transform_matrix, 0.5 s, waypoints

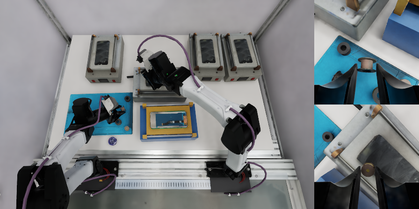R 388 52 144, 47 49 -74, 72 -69 0, 23. L 272 199 73, 52 -76 -39, -83 -56 -2, 29. Camera 20 24 844, 34 0 -94, 0 -100 0
right matrix: 0.511 0.720 0.470 0.388 0.529 -0.694 0.488 0.052 0.678 -0.001 -0.735 0.144; gripper: 0.023
left matrix: 0.200 -0.831 0.520 0.272 -0.337 -0.556 -0.760 0.199 0.920 -0.023 -0.391 0.073; gripper: 0.029

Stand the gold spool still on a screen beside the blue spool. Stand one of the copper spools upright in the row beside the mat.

right matrix: 0.554 0.632 0.542 0.268 0.452 -0.775 0.441 0.115 0.699 0.001 -0.715 0.166; gripper: 0.000
left matrix: 0.578 -0.727 0.371 0.214 -0.616 -0.686 -0.387 0.258 0.536 -0.005 -0.844 0.083; gripper: 0.000
